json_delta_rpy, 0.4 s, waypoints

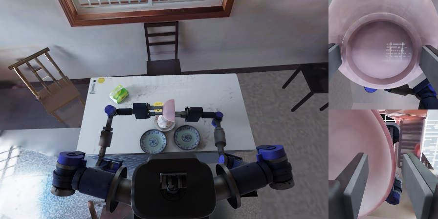R 481 -54 192, -1 99 13, -1 13 -99, 28. L 476 50 259, 0 -100 0, 1 0 100, 66. Camera -159 18 1399, 49 0 -87, -3 -100 -2

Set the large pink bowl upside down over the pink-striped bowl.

{"right": {"position": {"x": -44.0, "y": -113.0, "z": -21.4}, "rotation": {"roll": -17.1, "pitch": -0.2, "yaw": -0.4}, "grip": 0.29}, "left": {"position": {"x": 10.2, "y": 2.1, "z": -8.5}, "rotation": {"roll": 24.5, "pitch": -0.4, "yaw": 0.3}, "grip": 0.66}}
